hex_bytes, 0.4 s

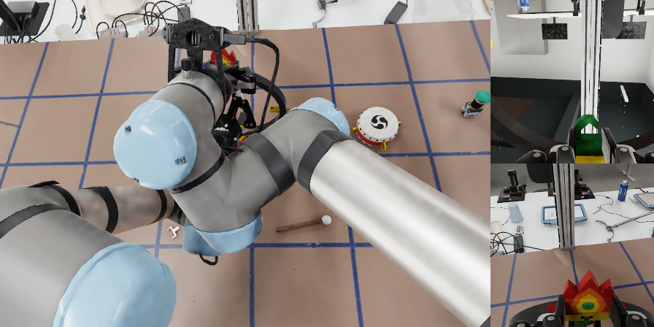R -68 440 380, 11 57 82, 99 1 -14, 44. L -67 506 390, 15 -18 97, -99 -1 15, 28. Camera 806, -6 92 40, 100 7 0

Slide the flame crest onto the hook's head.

80E7FE820800800800F3D800800800800800800FFF
